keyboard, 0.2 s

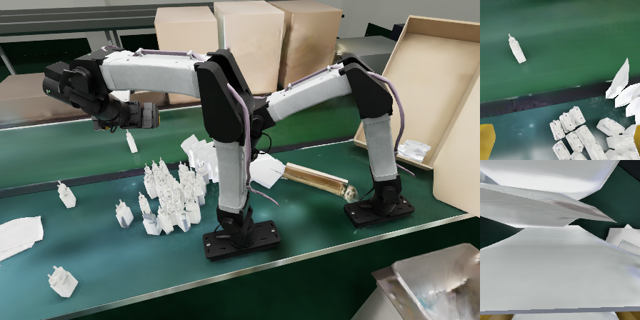R -16 546 599, -26 94 24, 63 -2 77, 56. L -284 350 575, -4 68 73, 100 -1 7, 94. Camera 613, 0 65 76, 100 0 0

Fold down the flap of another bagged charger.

R> d4 f2 s6 x41
